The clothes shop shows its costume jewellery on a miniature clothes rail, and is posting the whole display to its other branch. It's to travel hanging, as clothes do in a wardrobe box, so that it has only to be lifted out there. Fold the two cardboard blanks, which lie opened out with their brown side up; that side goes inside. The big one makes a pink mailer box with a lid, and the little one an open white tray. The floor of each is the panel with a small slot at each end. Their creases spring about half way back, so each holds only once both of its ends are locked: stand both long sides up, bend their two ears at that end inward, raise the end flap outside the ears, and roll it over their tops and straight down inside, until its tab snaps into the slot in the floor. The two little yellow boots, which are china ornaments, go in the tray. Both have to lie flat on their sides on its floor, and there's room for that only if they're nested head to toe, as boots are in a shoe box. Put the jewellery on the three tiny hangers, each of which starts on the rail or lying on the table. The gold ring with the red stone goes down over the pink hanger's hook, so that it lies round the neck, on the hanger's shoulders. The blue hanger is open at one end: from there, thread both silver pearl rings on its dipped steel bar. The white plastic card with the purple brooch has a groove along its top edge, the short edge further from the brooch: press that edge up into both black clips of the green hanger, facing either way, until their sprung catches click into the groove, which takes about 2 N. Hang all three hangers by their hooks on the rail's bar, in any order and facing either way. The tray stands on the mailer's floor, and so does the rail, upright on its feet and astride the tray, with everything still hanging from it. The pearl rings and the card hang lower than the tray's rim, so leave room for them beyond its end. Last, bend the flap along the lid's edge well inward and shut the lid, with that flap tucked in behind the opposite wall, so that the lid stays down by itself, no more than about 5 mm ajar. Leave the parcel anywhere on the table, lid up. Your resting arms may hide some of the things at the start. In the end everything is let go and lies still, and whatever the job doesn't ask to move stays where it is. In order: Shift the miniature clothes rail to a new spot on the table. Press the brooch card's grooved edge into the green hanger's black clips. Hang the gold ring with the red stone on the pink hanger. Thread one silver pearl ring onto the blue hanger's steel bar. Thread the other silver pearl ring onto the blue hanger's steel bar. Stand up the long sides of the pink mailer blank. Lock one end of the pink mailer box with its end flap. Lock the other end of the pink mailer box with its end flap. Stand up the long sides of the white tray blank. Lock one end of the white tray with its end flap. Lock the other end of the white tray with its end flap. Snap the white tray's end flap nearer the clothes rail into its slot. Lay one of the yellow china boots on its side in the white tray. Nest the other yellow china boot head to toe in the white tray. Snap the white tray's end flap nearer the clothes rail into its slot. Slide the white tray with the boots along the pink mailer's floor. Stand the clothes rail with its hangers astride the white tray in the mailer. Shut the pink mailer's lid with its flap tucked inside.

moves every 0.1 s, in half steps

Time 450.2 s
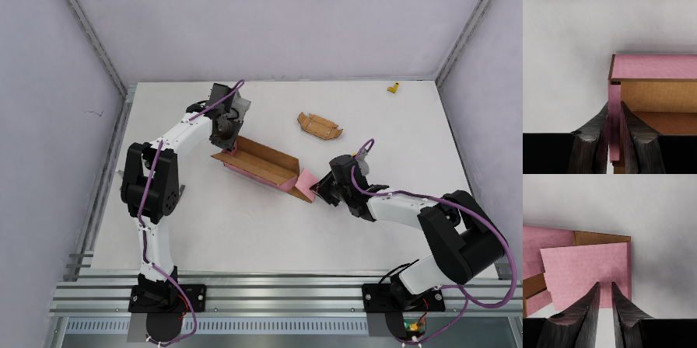C560 R532732370471570565566564461010 L468726403517589542590503456009

R454446519513494514500 L523504481493506496492
R477466507507496508500 L523504481493506496492
R483466506505498507500 L523504481493506496492
R483462506506496506500 L524504482493506496492
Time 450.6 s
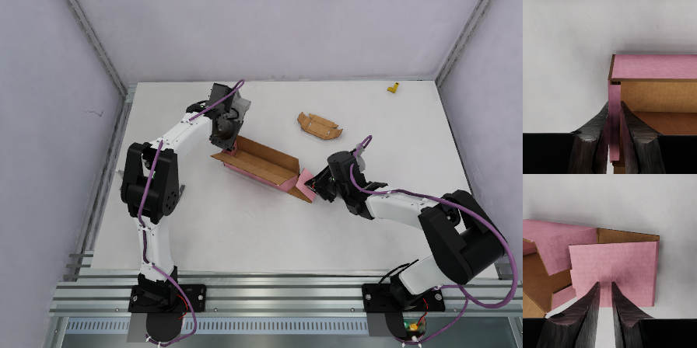C560 R528728372466566567563569464010 L468726403517589542590503456009

R483464506506496506500 L523504481493506496492
R485466505506496506500 L523504481493506496492
R487472502505498503500 L524504482493506496492
R490474501 L524504482493506496492
